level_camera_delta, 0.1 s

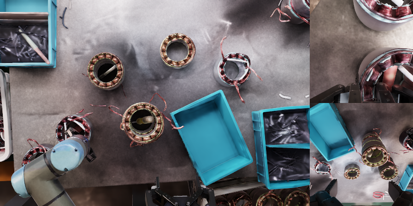R 109 731 -188, 1 87 49, -100 1 0, 88. L -162 1113 -148, -1 100 -1, -64 0 77, 22. Camera 1158, 8 100 -1, 100 -8 0

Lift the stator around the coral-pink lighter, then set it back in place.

L502490503501500499478
